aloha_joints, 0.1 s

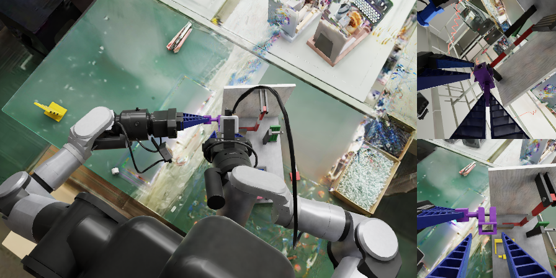R joints -80 -27 68 -119 -32 81 -16, 372 134 258, 59 46 -66, 58 -81 -6, 49. L joints 9 48 -1 -100 -34 -48 147, 378 198 251, 58 -82 -6, 51 42 -75, 7. Camera 118 25 1130, 24 15 -96, 53 -85 0
[0.153, 0.833, -0.025, -1.750, -0.601, -0.839, 2.561, 0.07, -1.391, -0.465, 1.189, -2.084, -0.552, 1.407, -0.271, 0.48]

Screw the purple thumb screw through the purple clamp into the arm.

[0.156, 0.827, -0.017, -1.755, -0.609, -0.841, 2.550, 0.00, -1.391, -0.465, 1.189, -2.084, -0.552, 1.407, -0.271, 0.49]
